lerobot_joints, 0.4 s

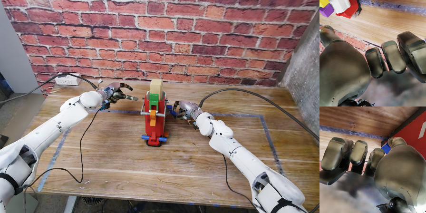R joints -11 -27 -59 -61 -11 -8 4, 739 -52 62, 19 59 -78, -98 14 -14, 18, tips 2 -147 243, 2 -173 245, 12 -136 156, 36 -137 150, 50 -146 133. L joints 3 41 62 -66 -23 16 -7, 768 161 145, 12 -74 -66, 88 39 -28, 93, tips -54 120 230, -54 229 225, -16 150 130, 6 152 125, 21 163 111. Camera 35 -25 880, 68 4 -74, 7 -100 0
{"right_j1.pos": -11.4, "right_j2.pos": -27.5, "right_j3.pos": -59.2, "right_j4.pos": -61.2, "right_j5.pos": -11.3, "right_j6.pos": -7.6, "right_j7.pos": 3.8, "right_grip.pos": 19, "right_thumb_x.pos": 2.2, "right_thumb_y.pos": -147.0, "right_thumb_z.pos": 242.9, "right_index_x.pos": 2.3, "right_index_y.pos": -172.9, "right_index_z.pos": 244.6, "right_middle_x.pos": 12.1, "right_middle_y.pos": -136.3, "right_middle_z.pos": 155.8, "right_ring_x.pos": 36.1, "right_ring_y.pos": -137.2, "right_ring_z.pos": 149.8, "right_little_x.pos": 49.9, "right_little_y.pos": -145.9, "right_little_z.pos": 132.7, "left_j1.pos": 2.9, "left_j2.pos": 41.2, "left_j3.pos": 62.4, "left_j4.pos": -65.9, "left_j5.pos": -23.1, "left_j6.pos": 15.8, "left_j7.pos": -7.2, "left_grip.pos": 97, "left_thumb_x.pos": -54.5, "left_thumb_y.pos": 119.6, "left_thumb_z.pos": 229.8, "left_index_x.pos": -54.0, "left_index_y.pos": 228.7, "left_index_z.pos": 225.0, "left_middle_x.pos": -16.0, "left_middle_y.pos": 150.1, "left_middle_z.pos": 130.3, "left_ring_x.pos": 5.8, "left_ring_y.pos": 151.6, "left_ring_z.pos": 124.8, "left_little_x.pos": 20.9, "left_little_y.pos": 163.2, "left_little_z.pos": 111.0}

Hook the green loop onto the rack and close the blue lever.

{"right_j1.pos": -12.0, "right_j2.pos": -22.5, "right_j3.pos": -56.9, "right_j4.pos": -46.1, "right_j5.pos": -6.3, "right_j6.pos": 8.3, "right_j7.pos": -0.7, "right_grip.pos": 10, "right_thumb_x.pos": 1.8, "right_thumb_y.pos": -146.2, "right_thumb_z.pos": 243.3, "right_index_x.pos": 2.2, "right_index_y.pos": -173.3, "right_index_z.pos": 244.8, "right_middle_x.pos": 12.1, "right_middle_y.pos": -136.2, "right_middle_z.pos": 155.9, "right_ring_x.pos": 36.1, "right_ring_y.pos": -137.3, "right_ring_z.pos": 149.7, "right_little_x.pos": 49.9, "right_little_y.pos": -145.9, "right_little_z.pos": 132.7, "left_j1.pos": 2.9, "left_j2.pos": 41.2, "left_j3.pos": 62.4, "left_j4.pos": -65.9, "left_j5.pos": -23.1, "left_j6.pos": 15.8, "left_j7.pos": -7.2, "left_grip.pos": 100, "left_thumb_x.pos": -54.4, "left_thumb_y.pos": 119.9, "left_thumb_z.pos": 229.9, "left_index_x.pos": -53.8, "left_index_y.pos": 228.2, "left_index_z.pos": 225.2, "left_middle_x.pos": -16.0, "left_middle_y.pos": 149.9, "left_middle_z.pos": 130.4, "left_ring_x.pos": 5.8, "left_ring_y.pos": 151.7, "left_ring_z.pos": 124.7, "left_little_x.pos": 20.9, "left_little_y.pos": 163.2, "left_little_z.pos": 111.0}
